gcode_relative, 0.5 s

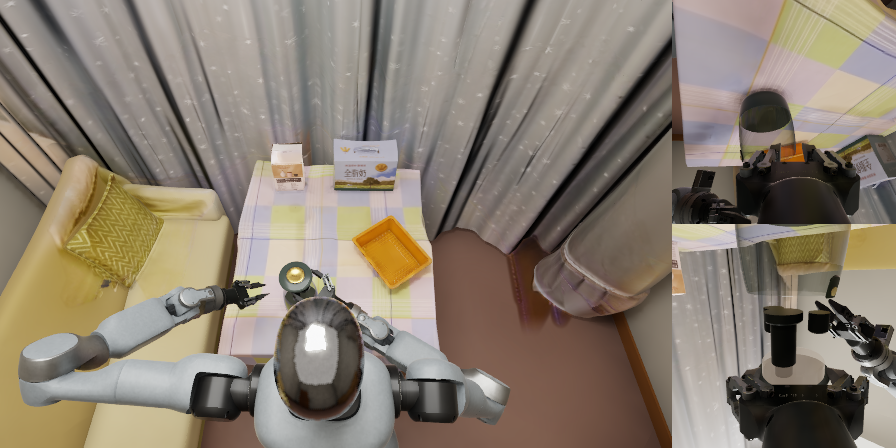R 385 104 245, 50 84 22, -86 51 -2, 93. L 383 223 166, 43 -65 -63, 89 43 17, 31. Camera -164 -28 1425, 54 1 -84, 1 -100 -1

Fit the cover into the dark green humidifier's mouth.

T1 G91 G1 X2.4 Y-4.2 Z-17.0 A-0.1 B0.1 C0.1 S64.6
T2 G91 G1 X0.0 Y0.0 Z0.0 A0.0 B0.0 C0.0 S32.2
